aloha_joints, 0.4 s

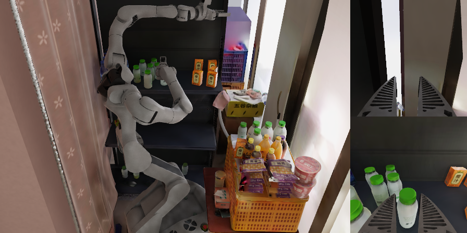R joints -26 12 -69 -94 72 -48 -34, 387 479 701, 34 84 -42, 93 -38 0, 59. L joints -77 45 154 -92 -137 7 29, 782 381 1086, 97 17 -16, 17 -98 0, 58. Camera -281 -1383 1661, 31 77 -56, 93 -37 0
[-1.345, 0.781, 2.691, -1.600, -2.388, 0.121, 0.514, 0.48, -0.458, 0.218, -1.205, -1.642, 1.259, -0.838, -0.597, 0.49]

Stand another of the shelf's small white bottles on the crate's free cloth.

[-1.345, 0.781, 2.691, -1.600, -2.388, 0.121, 0.514, 0.49, -0.420, 0.262, -1.242, -1.538, 1.237, -0.774, -0.545, 0.50]
